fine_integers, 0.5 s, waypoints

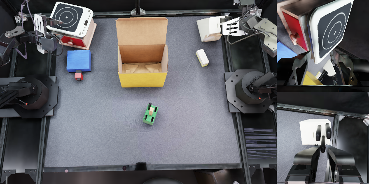R 242 -373 172, 55 8 -83, 14 -99 0, 9. L 255 333 161, 53 -61 -59, 63 -18 75, 52. Camera -285 9 1010, 29 0 -96, -2 -100 -1
24187,-37344,17224,-29565,-2115,-9022,919,25518,33341,16124,18876,11387,1925,5223

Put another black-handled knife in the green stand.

18075,-37521,24651,-29632,-1672,-8502,0,25499,33330,16127,18871,11382,1910,5308
